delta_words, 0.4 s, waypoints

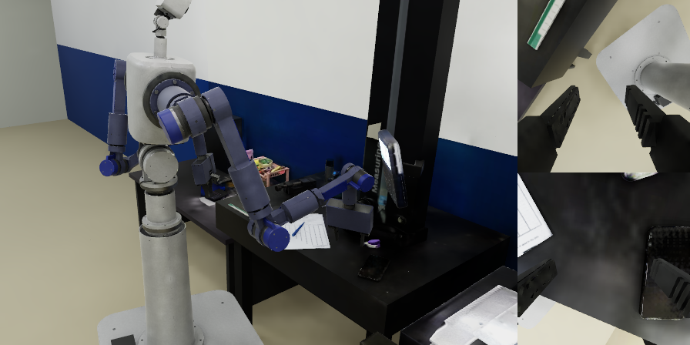R 313 770 1436, 11 97 23, 89 1 -46, 81. L -206 743 1793, 15 99 -3, -21 0 -98, 38. Base. Camera 845, 0 34 94, 100 0 0

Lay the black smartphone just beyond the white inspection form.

R right 57 down 6 near 75 tipaway 1 cw 2 tipright 1 open 1 L right 0 tipaway 0 open 1
